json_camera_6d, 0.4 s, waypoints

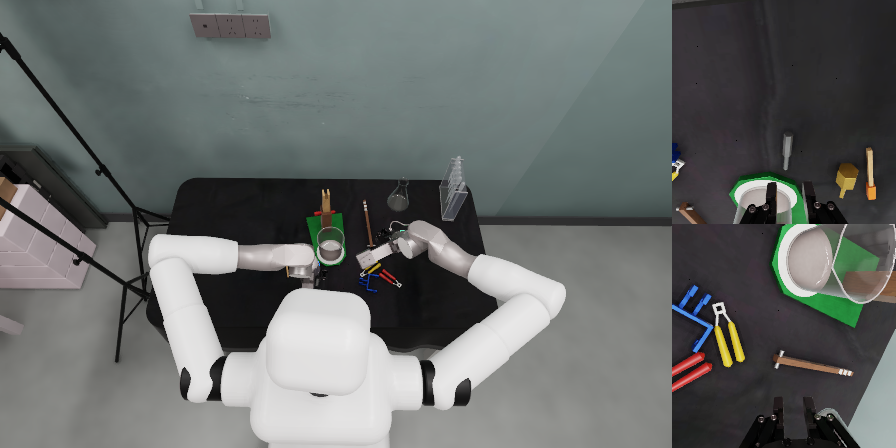R 148 63 1274, -26 7 96, -41 -91 -4, 19. L -68 174 1251, 5 30 95, -100 -4 6, 23. Camera 1243, 2 -52 -85
{"right": {"position": [0.148, 0.063, 1.274], "rotation": [-0.874, 0.405, -0.270, -0.409, -0.912, -0.042], "gripper": 0.019}, "left": {"position": [-0.068, 0.174, 1.251], "rotation": [-0.053, 0.954, -0.294, -0.997, -0.036, 0.063], "gripper": 0.023}}

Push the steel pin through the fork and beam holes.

{"right": {"position": [0.148, 0.063, 1.274], "rotation": [-0.873, 0.406, -0.270, -0.411, -0.911, -0.042], "gripper": 0.019}, "left": {"position": [-0.068, 0.188, 1.261], "rotation": [-0.119, 0.952, -0.283, -0.993, -0.106, 0.061], "gripper": 0.025}}
